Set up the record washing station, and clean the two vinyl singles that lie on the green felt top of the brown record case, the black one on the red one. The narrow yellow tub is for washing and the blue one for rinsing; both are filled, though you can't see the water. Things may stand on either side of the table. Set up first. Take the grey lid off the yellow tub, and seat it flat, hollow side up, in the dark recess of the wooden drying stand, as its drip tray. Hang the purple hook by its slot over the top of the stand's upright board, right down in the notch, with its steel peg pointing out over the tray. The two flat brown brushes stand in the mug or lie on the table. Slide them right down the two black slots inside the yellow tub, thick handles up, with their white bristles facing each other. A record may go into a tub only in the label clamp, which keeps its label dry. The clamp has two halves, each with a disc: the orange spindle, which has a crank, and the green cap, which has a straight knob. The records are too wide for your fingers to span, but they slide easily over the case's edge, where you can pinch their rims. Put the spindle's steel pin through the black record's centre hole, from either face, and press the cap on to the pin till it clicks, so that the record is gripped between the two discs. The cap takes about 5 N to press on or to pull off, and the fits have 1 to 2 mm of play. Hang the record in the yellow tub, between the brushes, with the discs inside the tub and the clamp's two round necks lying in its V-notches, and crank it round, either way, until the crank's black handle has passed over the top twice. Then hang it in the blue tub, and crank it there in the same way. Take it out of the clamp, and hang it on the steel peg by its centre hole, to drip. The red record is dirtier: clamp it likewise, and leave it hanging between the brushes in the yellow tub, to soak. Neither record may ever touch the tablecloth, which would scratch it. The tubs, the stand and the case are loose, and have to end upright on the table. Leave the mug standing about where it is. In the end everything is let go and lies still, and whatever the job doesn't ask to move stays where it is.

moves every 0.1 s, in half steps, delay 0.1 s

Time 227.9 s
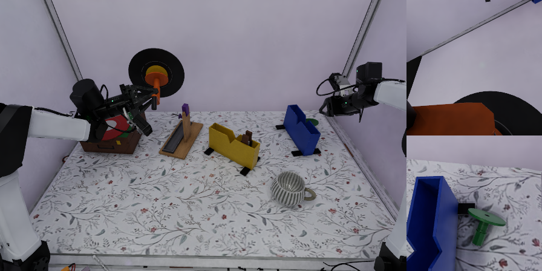C540 R608625431482571568598507519047 L460585402592486537494588547020

R495558524519486508500
R495544524519488508500
R496536520519488508500
R498538516515490508500
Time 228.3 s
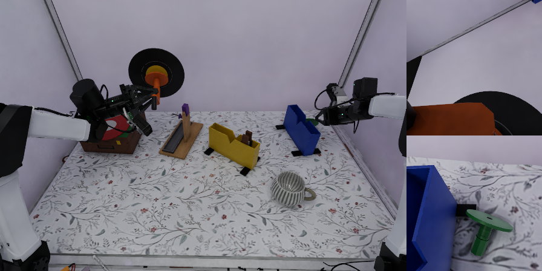C540 R608634433476566571597510522047 L460585402592486537494588547020

R499548510511490507500
R497548506507492507500
R496542504507492507500
R496536502506494505500
